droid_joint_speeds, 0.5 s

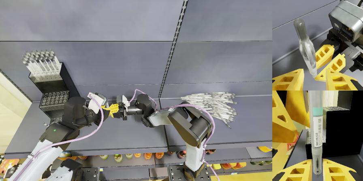R joints 41 111 51 59 -51 0, 270 122 186, -3 100 -1, 100 3 -1, 9. L joints -23 47 42 -26 12 7, 255 136 235, 69 -52 -50, -60 -80 1, 24. Camera -86 13 805, 62 -4 -78, -3 -100 3

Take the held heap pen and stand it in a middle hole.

[0.00, 0.00, 0.00, 0.00, 0.00, 0.00, 1.00, -0.01, 0.04, 0.00, 0.01, -0.01, 0.00, 0.74]
